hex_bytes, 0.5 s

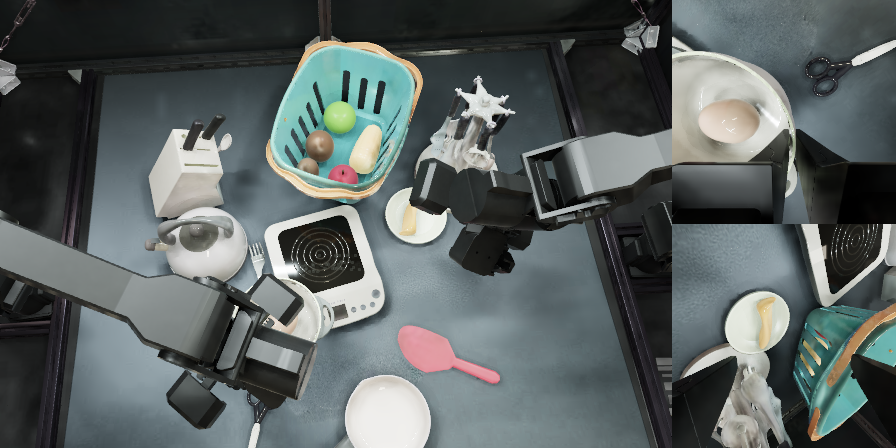R 144 695 320, -45 82 36, -84 -52 13, 85. L -116 722 123, 6 99 8, -61 11 -79, 2. Camera 823, 0 92 39, 100 1 0

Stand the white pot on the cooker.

8008008008008008000056E134189E83082A935FFF
